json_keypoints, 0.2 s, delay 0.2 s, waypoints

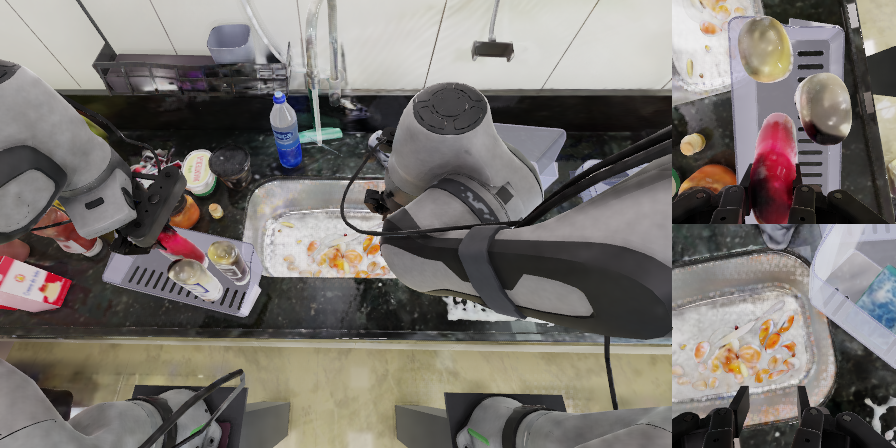R 390 -113 309, 21 -3 -98, -17 -99 -1, 44. L 325 335 333, 1 0 -100, -97 23 -1, 31. Camera 74 -3 863, 47 2 -88, 2 -100 -1
{"right": {"points": [365.3, -109.5, 426.8, 395.9, -81.7, 309.7, 385.0, -144.4, 309.3]}, "left": {"points": [324.6, 335.8, 452.7, 300.5, 341.1, 332.5, 350.2, 329.3, 332.9]}}

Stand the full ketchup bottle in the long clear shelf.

{"right": {"points": [365.9, -109.3, 426.6, 395.7, -81.5, 309.3, 385.0, -144.7, 309.1]}, "left": {"points": [325.7, 336.3, 428.4, 316.1, 338.2, 308.4, 335.9, 333.8, 308.4]}}
